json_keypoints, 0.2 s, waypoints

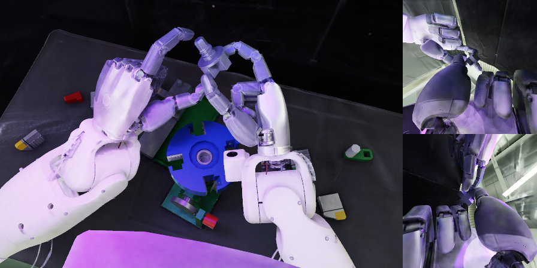R 472 51 370, 28 91 32, -96 28 4, 42, tips -48 -68 201, -45 -119 202, -21 -75 99, -2 -79 92, 15 -87 82. L 470 86 378, 72 -70 -2, 43 42 80, 68, tips -56 59 200, -55 139 201, -20 75 102, 0 77 96, 19 83 84. Camera 187 3 796, 38 9 -92, 24 -97 0
{"right": {"points": [438.7, -58.3, 332.5, 501.6, 42.0, 369.0, 442.5, 59.2, 371.5], "thumb": [-47.6, -68.2, 201.0], "index": [-45.1, -119.1, 201.7], "middle": [-21.0, -75.3, 98.9], "ring": [-2.2, -78.8, 92.5], "little": [14.8, -87.0, 81.6]}, "left": {"points": [384.3, 169.2, 380.1, 489.5, 104.3, 412.6, 451.4, 67.1, 342.7], "thumb": [-56.2, 59.5, 200.5], "index": [-55.4, 139.4, 201.0], "middle": [-19.7, 74.7, 102.0], "ring": [0.4, 76.6, 95.6], "little": [18.7, 83.1, 84.4]}}

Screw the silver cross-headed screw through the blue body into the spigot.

{"right": {"points": [439.7, -60.5, 338.1, 479.6, 47.9, 372.3, 460.3, 53.1, 372.2], "little": [14.7, -87.1, 81.6]}, "left": {"points": [386.3, 179.3, 371.2, 489.4, 110.0, 403.0, 451.2, 77.4, 328.3], "thumb": [-56.1, 59.7, 200.5], "index": [-55.3, 139.2, 201.0], "middle": [-19.8, 74.8, 101.9], "ring": [0.3, 76.7, 95.5]}}
